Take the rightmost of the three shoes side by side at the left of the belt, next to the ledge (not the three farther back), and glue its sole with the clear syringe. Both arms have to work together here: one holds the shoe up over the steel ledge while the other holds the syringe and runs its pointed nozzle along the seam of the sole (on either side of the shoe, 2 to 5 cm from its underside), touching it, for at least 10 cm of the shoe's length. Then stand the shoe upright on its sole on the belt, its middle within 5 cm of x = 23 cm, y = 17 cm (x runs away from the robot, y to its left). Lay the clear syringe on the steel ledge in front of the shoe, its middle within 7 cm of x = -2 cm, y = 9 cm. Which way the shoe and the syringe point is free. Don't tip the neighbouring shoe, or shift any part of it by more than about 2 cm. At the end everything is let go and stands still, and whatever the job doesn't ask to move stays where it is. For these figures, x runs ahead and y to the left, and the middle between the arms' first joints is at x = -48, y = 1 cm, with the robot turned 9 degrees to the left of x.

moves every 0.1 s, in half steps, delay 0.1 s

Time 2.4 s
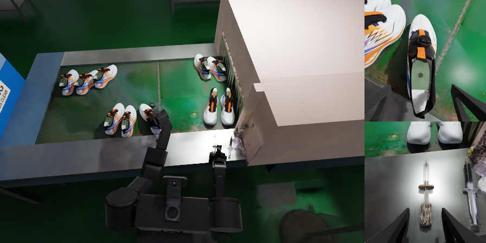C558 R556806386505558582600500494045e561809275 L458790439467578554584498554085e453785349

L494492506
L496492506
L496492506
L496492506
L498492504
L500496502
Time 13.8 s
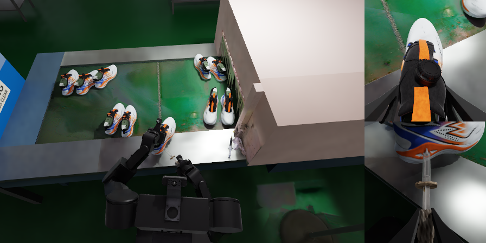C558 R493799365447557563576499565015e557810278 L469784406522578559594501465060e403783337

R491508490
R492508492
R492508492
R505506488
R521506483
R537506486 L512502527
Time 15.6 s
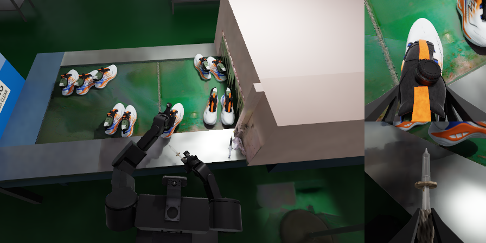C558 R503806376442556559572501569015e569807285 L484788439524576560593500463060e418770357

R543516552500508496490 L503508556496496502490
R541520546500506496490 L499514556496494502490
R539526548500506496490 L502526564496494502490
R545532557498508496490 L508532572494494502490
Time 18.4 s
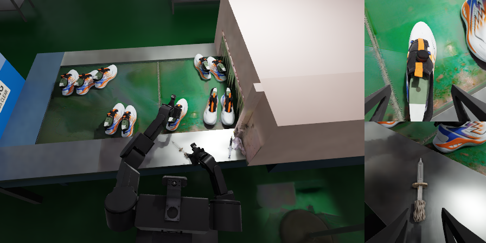C558 R514803386445558560574500568045e575804293 L488786451523579557593499464085e428762365

R498478498 L490468509e498498500
R496486498 L496484504
R496486498 L502492500
R496486498 L504492500
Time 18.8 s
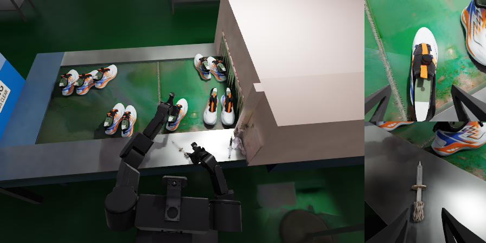C558 R514802386445558560574500567045e575804293 L486783453522577559594499466085e428762365

R496486498 L502492500
R498490500 L502492500
R498494502 L502494500
R500496502 L500494500
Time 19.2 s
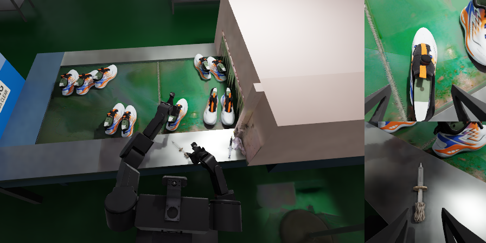C558 R514801386444557560574500568045e575804293 L487782452523577559594499465085e428762365

L500496500
hold
hold
hold
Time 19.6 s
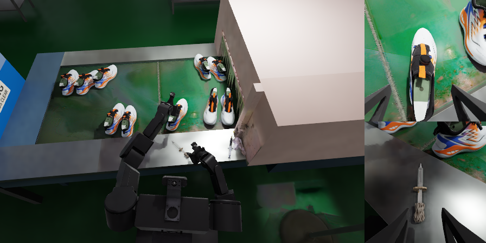C558 R514801386444557561574500568045e575804293 L487782452523577559594499465085e428762365

hold
hold
hold
hold
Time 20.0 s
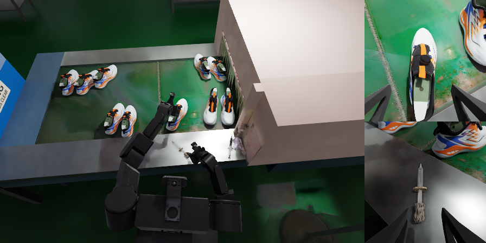C558 R514801386444557561574500568045e575804293 L487782452523577560594499465085e428762365

hold
hold
hold
hold
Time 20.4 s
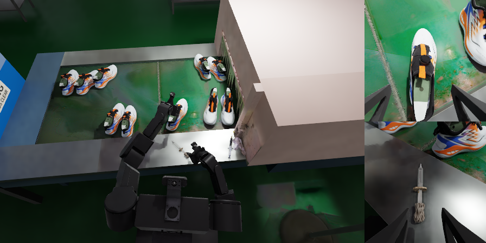C558 R514801386444557561574500568045e575804293 L487782452523577560594499465085e428762365

hold
hold
hold
hold
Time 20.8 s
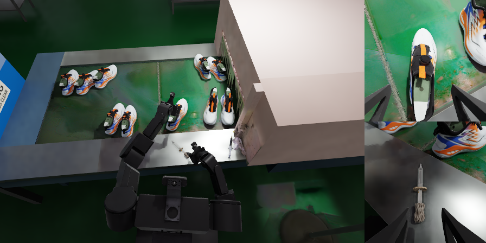C558 R514801386444557561574500568045e575804293 L487782452523577560594499465085e428762365

done
